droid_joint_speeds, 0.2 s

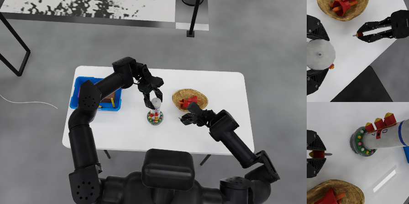R joints -26 -45 36 -115 -17 59 44, 460 -121 103, 22 51 -83, 92 -40 0, 16. L joints -98 25 -114 -62 42 -8 -76, 484 50 229, -28 -40 -87, -82 57 1, 56. Camera -26 35 1298, 44 3 -90, 9 -100 1

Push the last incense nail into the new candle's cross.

[0.00, 0.22, -0.04, -0.20, -0.02, 0.40, -0.23, 1.00, 0.00, 0.00, 0.00, 0.00, 0.00, 0.00, 0.00, 0.60]
